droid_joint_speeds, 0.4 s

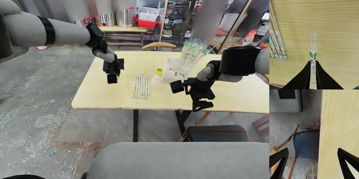R joints -84 72 -88 -135 11 52 -56, 356 -192 84, 3 -2 -100, 100 -2 3, 89. L joints -84 38 -85 -75 -44 -44 -33, 548 148 73, 26 -10 -96, -1 99 -11, 9. Torso joints 480. Base. Camera 64 58 458, 69 -1 -72, 0 -100 0

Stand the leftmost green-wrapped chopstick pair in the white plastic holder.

[0.00, 0.00, 0.00, 0.00, 0.00, 0.00, 0.00, 0.01, -0.08, -0.10, 0.23, 0.43, 1.24, -0.23, -0.63, 1.00, 0.000, 0.000, 0.000, 0.000]
